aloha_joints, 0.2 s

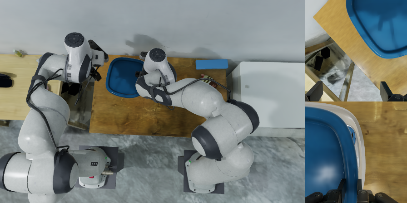R joints 12 13 22 -130 4 146 31, 455 28 130, 0 14 -99, -2 -99 -14, 21. L joints 2 -16 -4 -141 5 123 37, 438 306 256, -3 8 -100, -66 -75 -4, 88. Camera 69 -19 1358, 21 0 -98, 4 -100 0
[0.029, -0.273, -0.063, -2.456, 0.085, 2.140, 0.638, 1.00, 0.212, 0.233, 0.387, -2.263, 0.075, 2.553, 0.533, 0.24]

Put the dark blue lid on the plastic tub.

[0.029, -0.273, -0.063, -2.456, 0.085, 2.140, 0.638, 1.00, 0.219, 0.256, 0.378, -2.244, 0.062, 2.557, 0.547, 0.00]
